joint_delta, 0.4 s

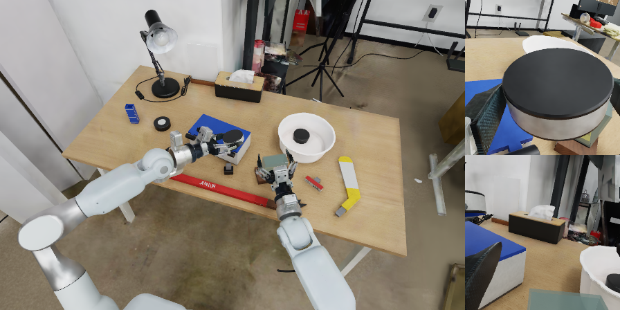R joints -89 -38 72 106 116 6 13, 651 -148 182, 91 41 6, 40 -90 14, 96. L joints 97 57 -80 -85 -152 13 4, 672 -7 184, 72 -67 -17, -61 -73 31, 76. Camera 30 -184 952, 58 17 -79, 28 -96 0

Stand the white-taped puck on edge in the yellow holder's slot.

R482528506572410592499501 L528436413423430472441459
